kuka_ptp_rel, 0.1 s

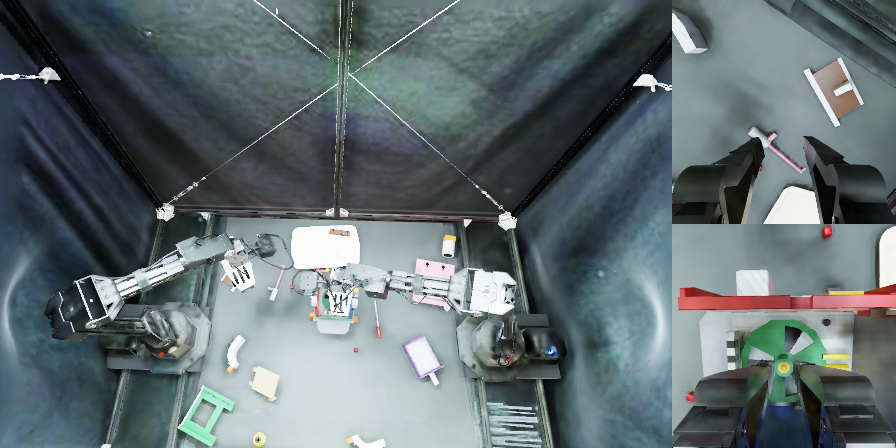R joints -15 21 -1 3 59 -14, 113 -3 97, 0 17 -99, 100 -4 -1, 15. L joints 35 -18 31 0 75 4, 147 269 170, 0 0 -100, 86 50 0, 30. Camera -212 12 1254, 44 -1 -90, 2 -100 2

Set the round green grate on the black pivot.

R: PTP_REL {A1 0.00, A2 0.03, A3 0.00, A4 -0.07, A5 -0.04, A6 0.00}
R: GRIP(30.7)
L: GRIP(31.2)
